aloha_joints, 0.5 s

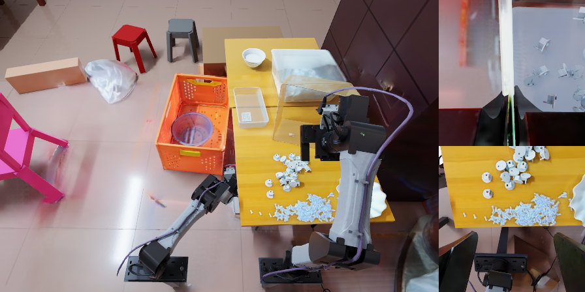R joints -11 85 111 -86 -6 -11, 276 -273 812, 51 0 -86, 2 -100 1, 87. L joints -35 190 116 23 -16 -34, 451 -58 142, 65 -13 -75, 1 -98 18, 4. Camera -114 28 1449, 55 -1 -84, 1 -100 2
[-0.617, 3.315, 2.019, 0.410, -0.272, -0.596, 0.05, -0.198, 1.476, 1.933, -1.504, -0.103, -0.189, 1.00]

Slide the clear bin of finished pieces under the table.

[-0.652, 3.397, 2.152, 0.332, -0.293, -0.649, 0.00, -0.198, 1.476, 1.933, -1.504, -0.103, -0.189, 1.00]
